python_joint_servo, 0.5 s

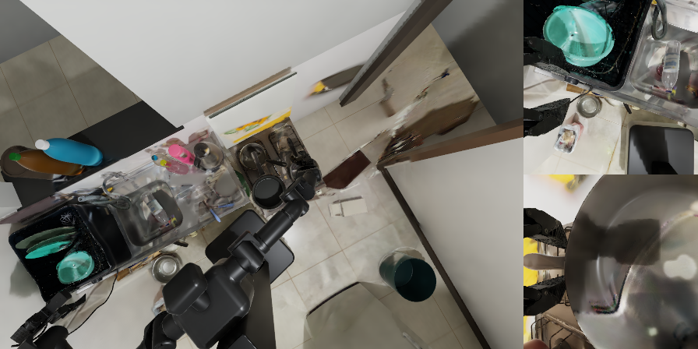R joints -8 -82 84 -51 66 12 -29, 188 -779 -17, 49 -15 -86, 27 96 -1, 44. L joints 52 87 69 -103 1 15 -97, 392 513 345, 10 -6 -99, -99 -7 -9, 39. Camera 136 -428 1480, 7 -6 -100, -68 -73 0
right.servo_j([-0.138, -1.435, 1.469, -0.884, 1.155, 0.204, -0.511])
right.gripper.move(0.044)
left.servo_j([0.904, 1.526, 1.210, -1.793, 0.023, 0.265, -1.688])
left.gripper.move(0.039)

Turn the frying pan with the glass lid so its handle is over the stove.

right.servo_j([-0.090, -1.566, 1.498, -1.071, 1.111, 0.281, -0.487])
right.gripper.move(0.060)
left.gripper.move(0.040)
